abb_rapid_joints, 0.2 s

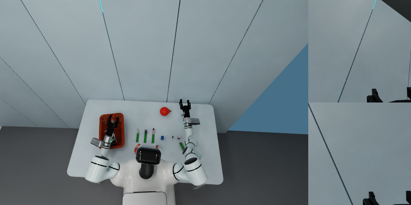R joints 39 120 -32 -8 -42 -65 40, 577 -270 258, 97 11 20, 19 -88 -43, 62. L joints -19 -122 10 6 75 104 -43, 405 261 285, 86 -25 45, -43 -84 34, 62. Camera -183 -34 1470, 52 0 -85, 2 -100 1
T_ROB_R: MoveAbsJ [39.4,120.0,-32.0,-7.7,-42.0,-65.1,40.3], vmax, fine, tool0;
T_ROB_R: g_MoveTo 62.0;
T_ROB_L: MoveAbsJ [-18.9,-122.4,9.6,5.7,75.2,103.7,-42.6], vmax, fine, tool0;
T_ROB_L: g_MoveTo 62.0;

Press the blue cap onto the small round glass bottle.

T_ROB_R: MoveAbsJ [33.4,126.0,-36.9,-25.1,-44.8,-57.8,48.1], vmax, fine, tool0;
T_ROB_R: g_MoveTo 39.5;
T_ROB_L: MoveAbsJ [-17.3,-128.0,11.3,19.5,73.6,101.7,-50.2], vmax, fine, tool0;
T_ROB_L: g_MoveTo 38.8;
